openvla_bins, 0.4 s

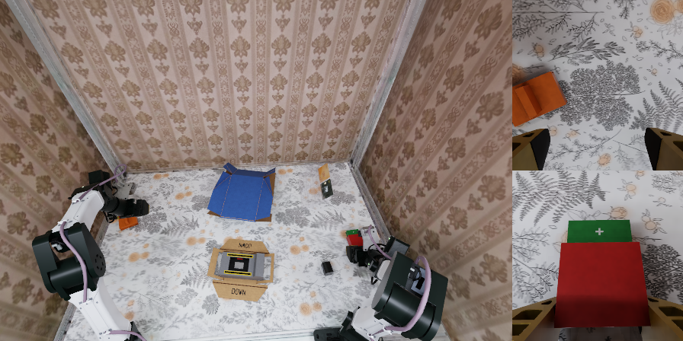R 385 289 904, -7 -7 100, 99 -9 6, 54. L -465 161 927, 13 35 93, 99 -14 -9, 74. Camera 896, -1 -67 -74

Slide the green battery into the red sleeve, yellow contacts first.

128 128 128 128 128 128 33 103 121 136 113 101 114 204
